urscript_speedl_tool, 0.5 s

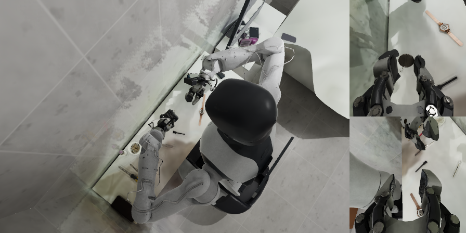R 94 1197 354, -50 25 -83, -61 58 54, 45. L -10 1237 290, 46 48 74, 73 27 -63, 26. Camera 1383, 0 98 22, 100 0 0

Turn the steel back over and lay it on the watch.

speedl(in_tool([0.063, -0.010, 0.025, 0.07, 0.57, 0.41]), a=5) # right
rq_move(159) # right
speedl(in_tool([0.060, 0.008, -0.035, 0.07, 0.66, 0.29]), a=5) # left
rq_move(207) # left
